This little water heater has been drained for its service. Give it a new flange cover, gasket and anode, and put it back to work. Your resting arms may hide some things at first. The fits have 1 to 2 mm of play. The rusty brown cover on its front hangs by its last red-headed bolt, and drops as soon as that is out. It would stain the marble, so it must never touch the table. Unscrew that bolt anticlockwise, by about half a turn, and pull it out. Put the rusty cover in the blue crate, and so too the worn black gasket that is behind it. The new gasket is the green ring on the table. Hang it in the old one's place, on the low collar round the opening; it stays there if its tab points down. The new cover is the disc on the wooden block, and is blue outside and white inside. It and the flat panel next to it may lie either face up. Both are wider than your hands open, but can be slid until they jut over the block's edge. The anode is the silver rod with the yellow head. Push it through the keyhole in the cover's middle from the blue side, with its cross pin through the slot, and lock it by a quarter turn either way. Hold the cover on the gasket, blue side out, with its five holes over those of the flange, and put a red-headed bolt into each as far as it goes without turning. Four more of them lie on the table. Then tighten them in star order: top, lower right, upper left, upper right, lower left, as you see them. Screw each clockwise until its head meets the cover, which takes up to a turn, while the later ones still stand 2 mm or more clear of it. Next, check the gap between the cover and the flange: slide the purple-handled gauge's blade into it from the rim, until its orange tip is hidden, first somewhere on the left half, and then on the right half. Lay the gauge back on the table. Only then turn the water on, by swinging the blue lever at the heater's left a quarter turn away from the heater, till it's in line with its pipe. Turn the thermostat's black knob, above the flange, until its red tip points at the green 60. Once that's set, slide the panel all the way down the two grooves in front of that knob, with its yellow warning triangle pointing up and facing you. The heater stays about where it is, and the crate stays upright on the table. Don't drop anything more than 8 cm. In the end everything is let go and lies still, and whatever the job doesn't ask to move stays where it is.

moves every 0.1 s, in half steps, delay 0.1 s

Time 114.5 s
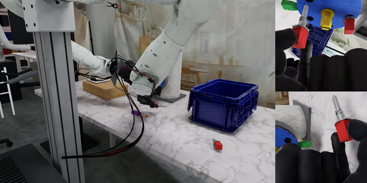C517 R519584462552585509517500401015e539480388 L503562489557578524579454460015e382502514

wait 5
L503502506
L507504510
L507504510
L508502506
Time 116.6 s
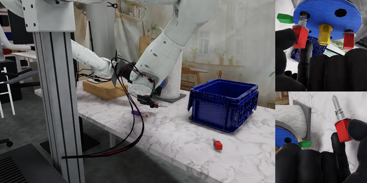C517 R519584462552585509517500401015e539480388 L508565496558578524579454459015e387504514

L509506513
L508506512
L509506516
L500500500500500500490
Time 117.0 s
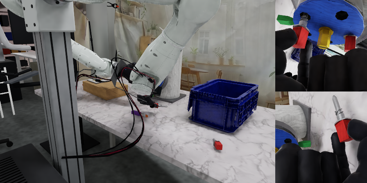C517 R519584462552585509517500401015e539480388 L509566496558578523578454458015e388504513

L500500500
hold
hold
L504500507
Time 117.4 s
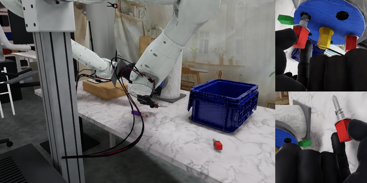C517 R519584462552585509517500401015e539480388 L509566496558578523579454458015e388504513

L507502510
L508504514
L500500500500500500490
L500500500
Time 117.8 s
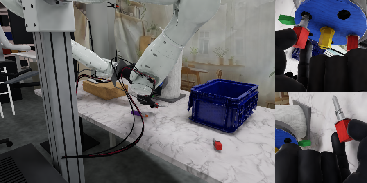C517 R519584462552585509517500401015e539480388 L509567496558578522578454457015e389504513

hold
hold
hold
L495496494
L486492485
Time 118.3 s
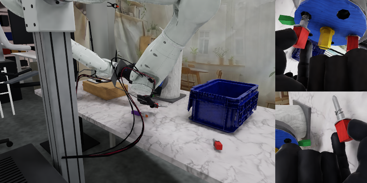C517 R519584462552585509517500401015e539480388 L509567496558578522578454458015e389504513

L484490480
L487492480
L489494483
L492498488
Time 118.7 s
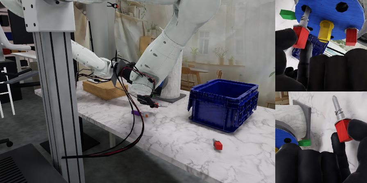C517 R519584462552585509517500401015e539480388 L507565493558578523578454458015e386503514

L492498488
L491496487
L489496485
L491496487
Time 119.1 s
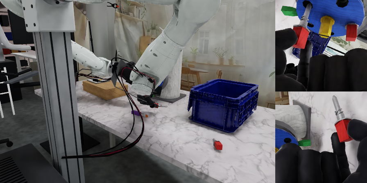C517 R519584462552585509517500401015e539480388 L505564492558578523578454458015e385503514

L495498491
L497500494
L499500496
hold
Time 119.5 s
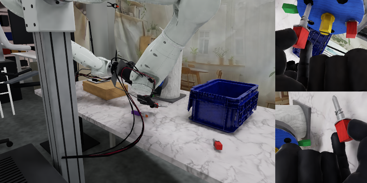C517 R519584462552585509517500401015e539480388 L504564491558578523578454458015e384503514

hold
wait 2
L501500504493502504490
L502498511486504508490
L507494516490502507490
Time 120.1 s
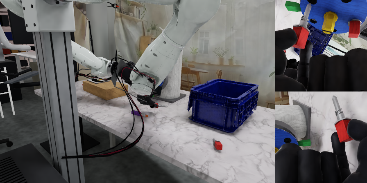C517 R519584462552585509517500401015e539480388 L504564490557580519579454459015e384503514

L511494515
L511500512
L512502510
L512502510
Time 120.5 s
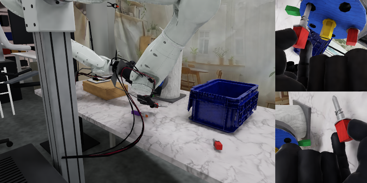C517 R519584462552585509517500401015e539480388 L505564493555582516580455460015e385502514

L514502509
L511502509
L511502512
L511504512
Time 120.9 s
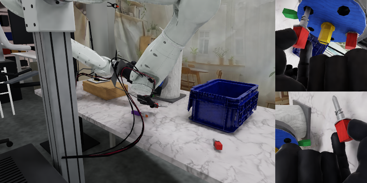C517 R519584462552585509517500401015e539480388 L507565494555582516579454459015e387503514

L509504513
L511504512
L512506513
L509506513
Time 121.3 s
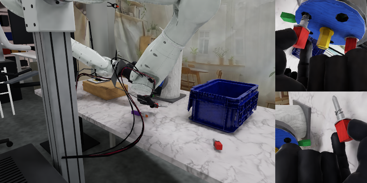C517 R519584462552585509517500401015e539480388 L509566496555582516579454459015e389503514

L509506513
L509506516
L508506514
L508506514
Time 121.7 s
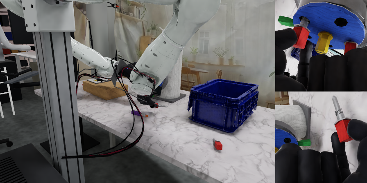C517 R519584462552585509517500401015e539480388 L510566498556582516579454459015e391504513

L509506516
L500500500500500500490
L500500500
hold
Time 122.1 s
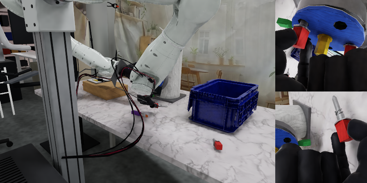C517 R519584462552585509517500401015e539480388 L511567498556582515579454459015e392504513

hold
hold
L501500501500500500514
L501500501500500500514
L501500501500500500511
